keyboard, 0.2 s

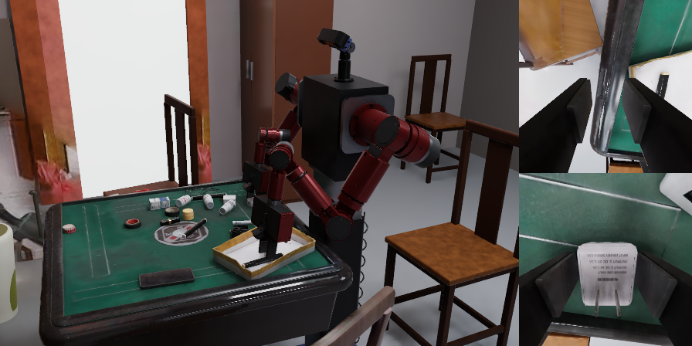R -23 831 1950, -12 99 -7, -51 0 86, 53. L 22 725 1331, -12 99 -6, -50 -1 87, 30. Camera 850, 0 34 94, 100 0 0

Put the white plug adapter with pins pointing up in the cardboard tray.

R> w1 x40
